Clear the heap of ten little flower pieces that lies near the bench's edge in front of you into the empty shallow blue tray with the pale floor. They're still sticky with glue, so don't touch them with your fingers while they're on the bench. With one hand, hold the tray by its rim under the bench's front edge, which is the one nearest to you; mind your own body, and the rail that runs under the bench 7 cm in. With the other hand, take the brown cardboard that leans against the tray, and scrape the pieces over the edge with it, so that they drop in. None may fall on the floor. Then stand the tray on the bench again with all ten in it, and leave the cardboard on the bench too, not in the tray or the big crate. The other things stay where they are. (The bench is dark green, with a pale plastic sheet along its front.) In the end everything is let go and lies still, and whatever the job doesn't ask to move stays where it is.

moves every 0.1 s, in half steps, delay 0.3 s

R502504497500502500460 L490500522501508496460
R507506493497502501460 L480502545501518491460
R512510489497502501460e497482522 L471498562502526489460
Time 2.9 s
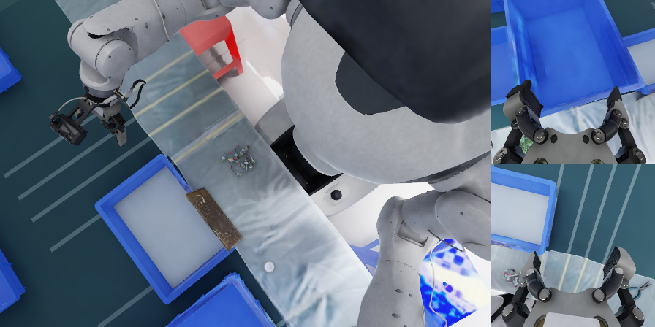C581 R406683298466582454421501561121e477658380 L509678160425559470463500593121e592673240

R513512487497504501465e494476527 L469498566503526488465e536488456
R509510497502502501477 L474496550501520491476e545486453
R512512493499502502489 L479504553499522487488
R512514489 L475504565502526487500
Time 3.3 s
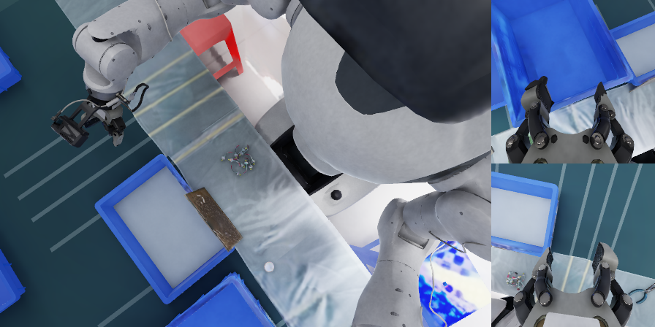C581 R407684296464581453423503563072e478658381 L505678169426564480474500597073e593673238

R515514488498502499500e498488513 L475498553501522491500e522482452
R516512487496504499500e497488515 L474498550501522491500e527476441
R514514490498504503500 L477504561502526487500
R515516491 L478502552502520489500
